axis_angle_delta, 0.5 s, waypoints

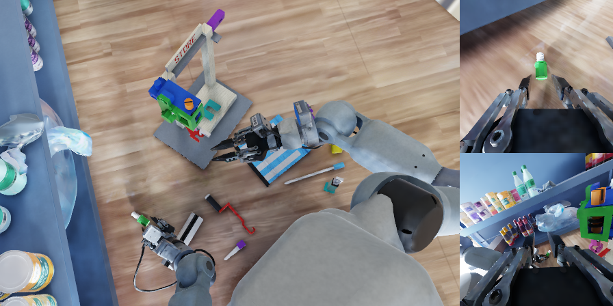R 343 -143 399, 54 82 -17, 76 -56 -33, 28. L 423 100 14, 76 3 -65, 15 -98 13, 41. Camera 116 44 1433, 19 -20 -96, -72 -69 0

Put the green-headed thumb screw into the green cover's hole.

right position: 0.0 0.0 0.0; rotation: -0.31 -0.50 -0.81 0.1; gripper: 2.9
left position: 0.6 0.2 0.0; rotation: -0.18 -0.75 0.63 0.5; gripper: 4.0
